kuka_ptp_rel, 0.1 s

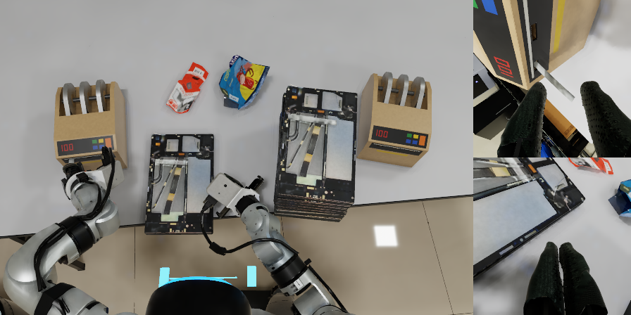R joints -18 0 28 -2 -24 42 18, 351 4 50, 75 42 -50, 64 -64 43, 0. L joints -74 74 -92 -9 -10 72 -18, 350 335 91, 56 53 -63, -69 -13 -72, 28. Camera 13 -7 944, 40 -2 -92, -2 -100 1

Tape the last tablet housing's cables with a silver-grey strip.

R: PTP_REL {A1 0.00, A2 -0.01, A3 -0.12, A4 0.07, A5 0.18, A6 -0.11, A7 0.13}
L: PTP_REL {A1 -0.06, A2 -0.01, A3 -0.05, A4 0.20, A5 0.05, A6 -0.23, A7 -0.08}
L: GRIP(28.4)
